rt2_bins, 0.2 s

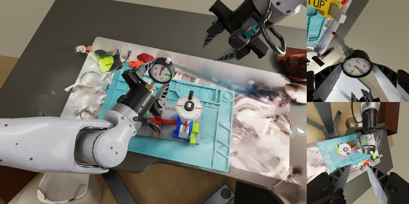R 458 -34 366, 2 46 -89, 37 82 43, 37. L 453 73 276, 91 -40 -10, 34 61 72, 65. Camera 83 40 790, 47 7 -88, 16 -99 0

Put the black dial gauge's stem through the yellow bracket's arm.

0 128 128 128 128 128 128 137 129 109 132 134 118 116 181
